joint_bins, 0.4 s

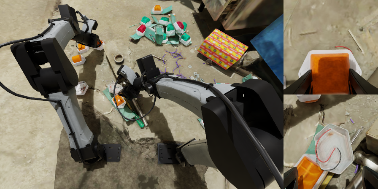R joints 28 97 48 -4 -38 -24, 288 86 77, 13 77 -63, 93 -32 -20, 75. L joints 14 140 119 -38 19 25, 589 271 62, 56 -20 -81, -30 -95 3, 41. Camera 62 -2 563, 37 0 -93, 1 -100 1

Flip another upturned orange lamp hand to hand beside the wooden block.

128 128 128 129 129 129 198 128 128 127 128 128 128 0
